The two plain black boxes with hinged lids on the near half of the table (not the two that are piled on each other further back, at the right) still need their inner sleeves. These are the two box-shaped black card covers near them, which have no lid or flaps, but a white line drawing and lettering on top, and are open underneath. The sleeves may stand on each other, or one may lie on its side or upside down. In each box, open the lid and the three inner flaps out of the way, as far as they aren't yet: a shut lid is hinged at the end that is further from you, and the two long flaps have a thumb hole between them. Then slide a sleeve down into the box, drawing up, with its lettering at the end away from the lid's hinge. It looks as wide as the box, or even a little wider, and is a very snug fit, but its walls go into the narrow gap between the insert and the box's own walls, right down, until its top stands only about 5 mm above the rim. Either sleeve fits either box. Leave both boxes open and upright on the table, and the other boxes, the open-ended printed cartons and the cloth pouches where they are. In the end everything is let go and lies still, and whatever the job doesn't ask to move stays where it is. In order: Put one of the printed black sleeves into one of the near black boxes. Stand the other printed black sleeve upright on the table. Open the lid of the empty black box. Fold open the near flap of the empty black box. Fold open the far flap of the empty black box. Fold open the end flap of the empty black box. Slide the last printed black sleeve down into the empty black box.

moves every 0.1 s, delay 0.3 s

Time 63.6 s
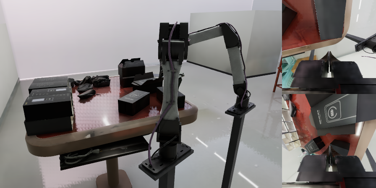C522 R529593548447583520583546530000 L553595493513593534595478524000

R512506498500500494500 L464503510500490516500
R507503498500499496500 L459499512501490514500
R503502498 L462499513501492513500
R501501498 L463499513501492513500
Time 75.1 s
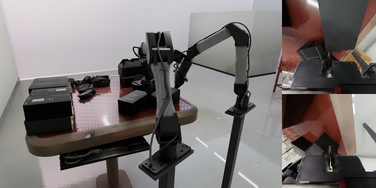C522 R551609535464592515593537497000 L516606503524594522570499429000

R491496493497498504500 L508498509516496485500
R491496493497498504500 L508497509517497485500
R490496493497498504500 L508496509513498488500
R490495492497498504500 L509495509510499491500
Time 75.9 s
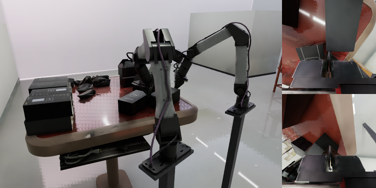C522 R551609535464592515593537497000 L517606504536584540576499434000

R490495492497498505500 L510481508507502495500
R490495492497498505500 L510478508507502495500
R490495492497498505500 L510476508507502495500
R490495492497498505500 L510474509507502495500
R490495492497498504500 L510473509507502496500
R490496493497498504500 L510472508507502496500
R491496493497498504500 L511473508507501496500
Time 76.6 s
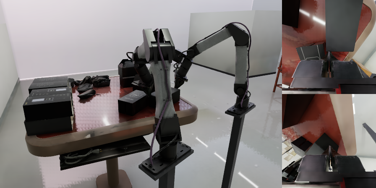C522 R551609535464592515593537497000 L517605504536584540576499435000

R491496493498498504500 L511474507507501496500
R491496493498498504500 L511476507507501496500
R491496493498498504500 L511476507507501496500
R491496493498498504500 L511477507507501496500
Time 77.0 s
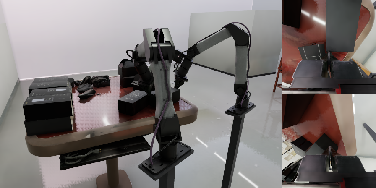C522 R551609535464592515593537497000 L516603505536584540576499435000

R491496493498498504500 L511477507507501496500
R491496493498498504500 L511477507507501496500
R491496493498498504500 L511477507507501496500
R491496493498498504500 L511477507507501496500
R491496493498498504500 L511478507507501496500
R491496493498498504500 L511478507507502496500
R491496493498498504500 L511478507507502496500
R491496493498498504500 L511478507507502496500
R491496493498498504500 L511478507507501496500
R491496493498498504500 L511479506507502496500
R491496493498498504500 L511478507507502496500
R491496493498498504500 L511479506507502496500
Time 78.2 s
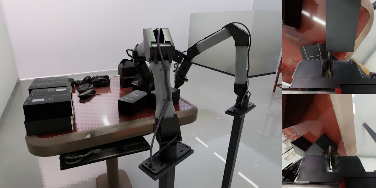C522 R551609535464592515593537497000 L516602505536584540576499435000

R491496493498498504500 L511479506507502496500
R491496493498498504500 L511479506507502496500
R491496493498498504500 L511479506507502496500
R491496493498498504500 L511479506507501496500
R491496493498498504500 L511479506507501496500
R500500500500500500500 L500500500500500500500
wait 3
L502501501498501502500
L504502502495501504500
L504504502493502506500
L505507500492502507500
L506508497492502506500
L507507496492502506500
L506505497493502505500
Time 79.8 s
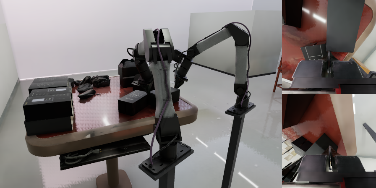C522 R551609535463592515593538497000 L515603506531588536576499435000

L505504498495502504500
L505502499497502502500
L505501499
L506499501
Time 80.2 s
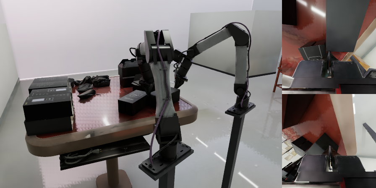C522 R551609535463592515593538497000 L515605505527592529575499434000

L506498502
L506496503
L506495504
L506494504
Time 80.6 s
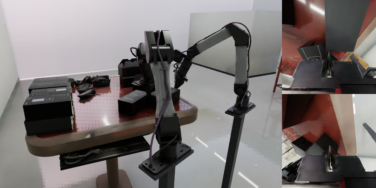C522 R551609535463592515593538497000 L516605504526593527575498434000

L506494504
R504502501 L502496501
R511505505502502494500 L488502493497497503500
R516507510503504492500 L476503491496494505500
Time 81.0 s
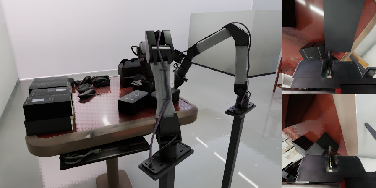C522 R548608533458590512591542498000 L521602507530591529572498431000

R517507509503504492500 L473503490495493506500
R516508507503503492500 L472501490495493507500
R515507506503503493500 L472501489495493507500
R512506506502503494500 L472502486494493507500
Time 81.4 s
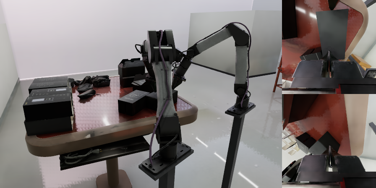C522 R546607532456589511590544499000 L525600509534589530570497428000

R508504504501502496500 L473503484493493507500
R505503503 L473502484493493507500
R502501501 L472501484493493507500
L472502483493493507500
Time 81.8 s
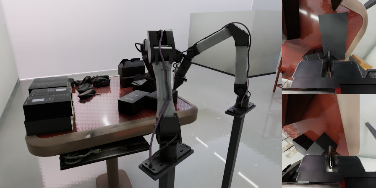C522 R550609533462591513592539498000 L525599510534588532569499428000

L472504483492493507500
L473505482492493507500
L472506482492493507500
L472507481491493507500
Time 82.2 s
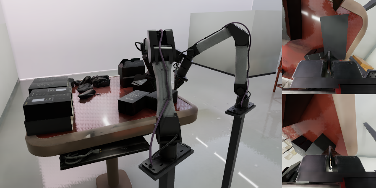C522 R550609534463592514593538497000 L525597511534588533569500428000

L472507481492493507500
L476507483492493507500
L478506487494494507500
L485504490496496506500
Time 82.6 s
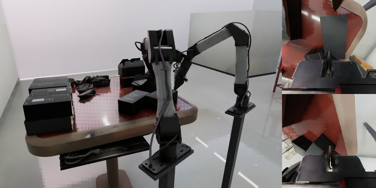C522 R550609534463592514593538497000 L524597510534589532570499428000

L492503493497498504500
L497502496498499502500
L499501497
hold
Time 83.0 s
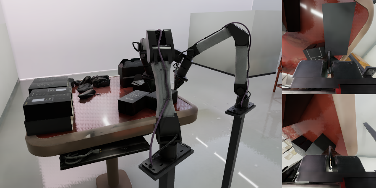C522 R550609534463592514593538497000 L519599507528591529573499432000

hold
hold
R517498493502499499500 L494502497495488501500
R535495486504498497500 L488505494489476503500
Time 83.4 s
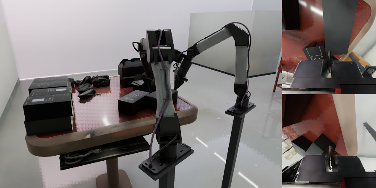C522 R550609534463592514593538497000 L518599506527592528573499432000

R539492482513490498500 L486504497488466503500
R533487484523483499500 L487502502488462503500
R525491485529477498500 L489503507490460502500
R520496486532474496500 L490504507491459502500
R512498486533475496500 L491504506492458502500
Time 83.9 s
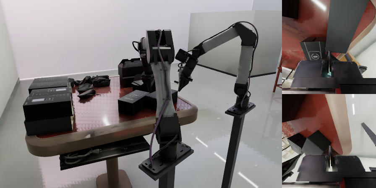C522 R560606530462591519592538505000 L515599505518595525588496453000

R505496486534475496500 L491503506494458502500
R494498482535475497500 L491503508496458502500
R487501481535476497500 L491503508497458502500
R478501476534478501500 L491504509498458503500
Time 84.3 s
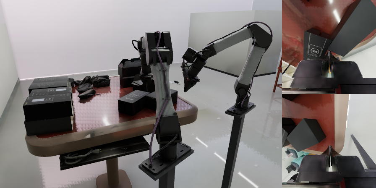C522 R565605522457585531587529540000 L511599507506597523600496491000

R471499473533479506500 L491504509499457503500
R465500472528482511500 L490504509501457504500
R462500473524486515500 L491503510502458504500
R461497476519489518500 L492510513504461504500
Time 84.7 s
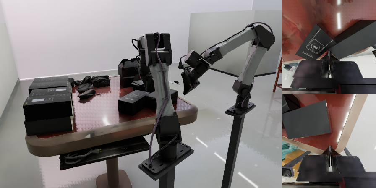C522 R559605510446574540570513570000 L508598509496598521595497531000

R462496476517490520500 L493516516506463504500
R464495477515491520500 L496520514506474503500
R465494477513491520500 L499523511505484501500
R467494480512492518500 L501524510503492501500
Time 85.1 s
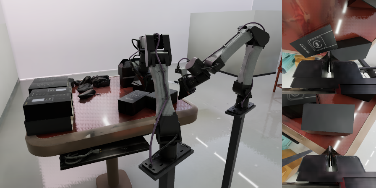C522 R548607499431560541555507583000 L504598510485597519576498565000

R470494483511493517500 L501521511504496502500
R470491489508495515500 L500513513505498502500
R471489494506496514500 L500512513504499502500
R475491500506497511500 L500512513503499502500
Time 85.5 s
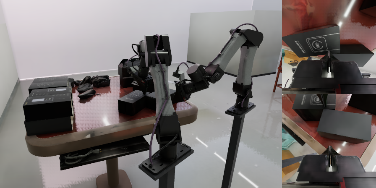C522 R538608491419545537544506589000 L503604509483597516567499574000

R477493500506498509500 L500512513503499502500
R482493501504499507500 L500512513503499502500
R486490500502499507500 L500512513503500502500
R489488499501500507500 L500512513503500502500
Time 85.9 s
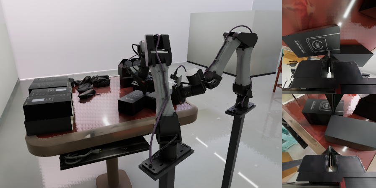C522 R532609490415538536540503592000 L503604509483597517567499575000

R491490499501500506500 L500512513503500502500
R492492499501500505500 L500512513503500502500
R493493499501500504500 L500512512503500502500
R494494500500500504500 L500512512503500501500
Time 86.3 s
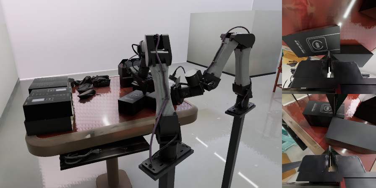C522 R530608490414536536539503592000 L503604509483597517566499575000

R496495500 L500512512503500501500
R498497501 L500512512503500501500
L500512512503500501500
L500512512503500501500
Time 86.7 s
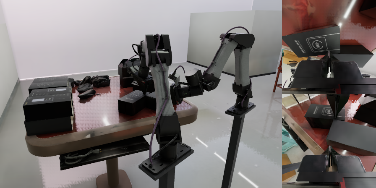C522 R528607490412532535539504592000 L503604509482597517566499575000

L500512512503500501500
L500512512503500501500
R501501501 L500512512503500501500
L500512512503500501500
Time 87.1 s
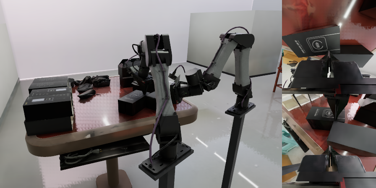C522 R528606490412532535539504592000 L503604509482597517566499575000

L500512512503500501500
L500512512503500501500
L500512512503500501500
L500512512503500501500
L498509503502499502500
L496507494500499502500
L493507494
L489507493498498502500
L486507492497499502500
L485507491497499502500
L480507490497499502500
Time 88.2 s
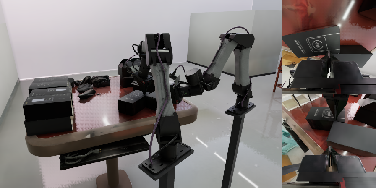C522 R528606490412532535539504592000 L503604509482596519566498575000

L475507488497499501500
L468507486496499501500
L462507485496500502500
L459507483495501503500
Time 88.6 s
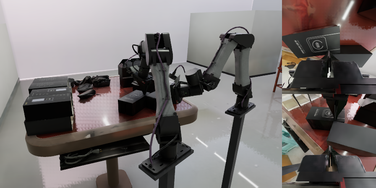C522 R528606490412532535539504592000 L503604509483596520566496575000

L459507482495501504500
L459507481495502505500
L459507481494502505500
L458507481494502505500
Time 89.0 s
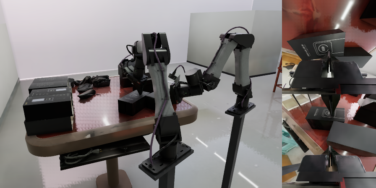C522 R528606490412532536539504592000 L496604508485596521564493577000

L457507482494502505500
L459507485495502505500
L462507489496502505500
L467509491496503504500
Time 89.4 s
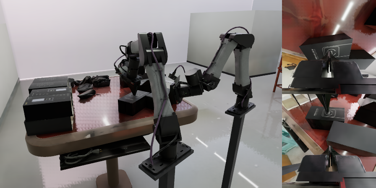C522 R528607490412532536539504592000 L487604505484596521564494577000

L469511491495503503500
L474511493496503503500
L478511494496502502500
L484509495496502501500
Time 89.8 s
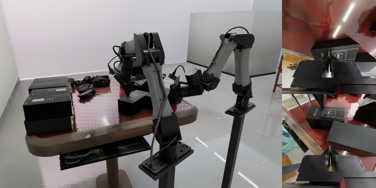C522 R528607490412532536539504592000 L479604502483596521564495577000

L489508496496502500500
L492502493495503500500
L495497490494503499500
L495490490495502500500
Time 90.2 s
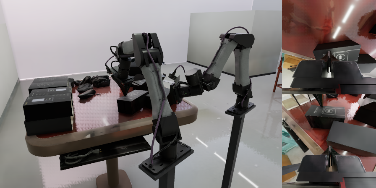C522 R528607490412532536539504592000 L476604503481596522564494576000

L496483492496502500500
L496477495498502501500
L496474497499502502500
L496482495498502502500
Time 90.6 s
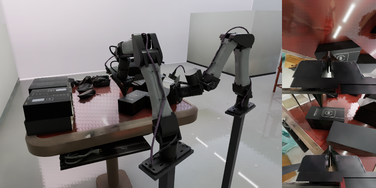C522 R528607490412532536539504592000 L476603502482596520565496576000

L497488494497502501500
L498492494497503501500
L498492496498503501500
L497493497498503501500
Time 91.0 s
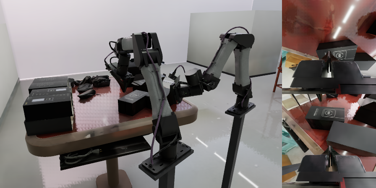C522 R528607490412532536539504592000 L475599502481596521564496576000

L497493497
L498494497
L498498497
L499501497
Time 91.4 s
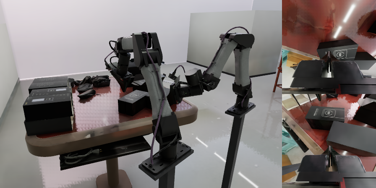C522 R528607490412532536539504592000 L475597502481596521565497576000

hold
hold
hold
hold
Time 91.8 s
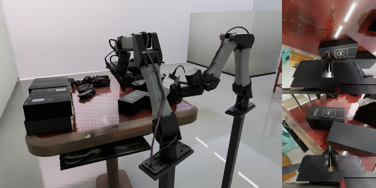C522 R528607490412532536539504592000 L475597501481596519567498574000

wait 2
L508496503506502504500
L517492505511504509500
L529490500514507511500
L536476505520509514500
L539469511525510515500
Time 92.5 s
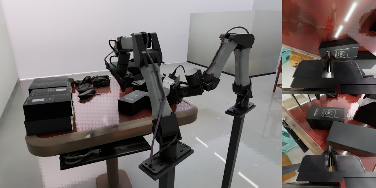C522 R528607490412532536539504592000 L476600498481597517567500575000

L539471511526510516500
L536480509524509514500
L532486508521508512500
L524487510519506510500
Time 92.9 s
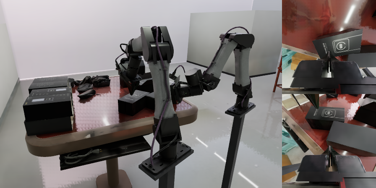C522 R528607490412532536539504592000 L489598495473592530574500567000

L518486510517504508500
L515486508516503506500
L514486506514503505500
L513486505513503504500
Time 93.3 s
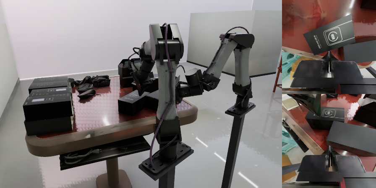C522 R528607490412532536539504592000 L499599494468586540580501560000

L513486506512503503500
L512486505511503503500
L512487505511502503500
L512488504510502503500
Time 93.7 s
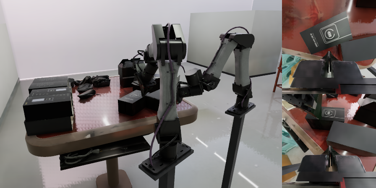C522 R528607490412532536539504592000 L502600494467583545582502558000

L511488504510502502500
L508487504510501502500
L506486505510501501500
L505485505510501501500
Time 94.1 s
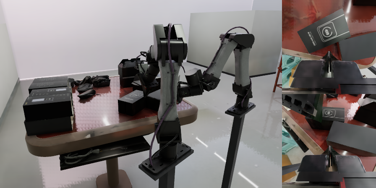C522 R528607490412532536539504592000 L505600494466582546583503556000

L505486506509501501500
L505486505509501501500
L505486505509501500500
L504487505508501500500
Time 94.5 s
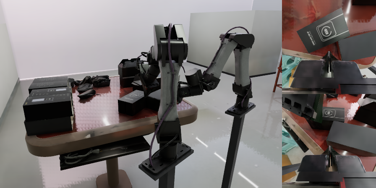C522 R528607490412532536539504592000 L505600494466581547583503556000

L502491506506500500500
L502497504
L501502501
L500503499
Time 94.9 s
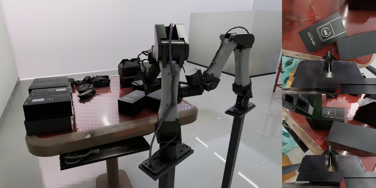C522 R528607490412532536539504592000 L506596495465577553583499555000

L500502499
hold
hold
hold
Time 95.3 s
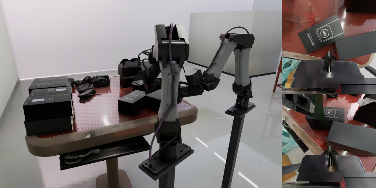C522 R528607490412532536539504592000 L506596495465577554584499555000

L499513502
L498526504
L497535504
L497538506
L494534507499500499500
L492529509
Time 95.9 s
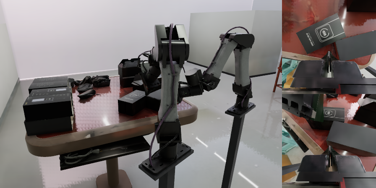C522 R528607490412532536539504592000 L506601495465577554584499555000

L488515515
L483505519502501499500
L480500518
L479496519502503499500
